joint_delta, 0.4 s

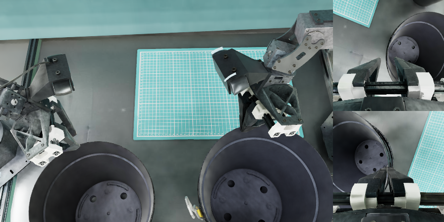R joints -4 -14 19 19 69 -21, -40 -125 235, -28 28 -92, 94 25 -22, 1. L joints -15 -35 42 6 58 -41, -52 211 214, -4 -44 -90, -91 -35 21, 29. Camera -275 16 767, 45 1 -89, -1 -100 -2

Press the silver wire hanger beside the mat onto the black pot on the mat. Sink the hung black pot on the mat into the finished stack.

R498505504500501498499 L500500500500500500499
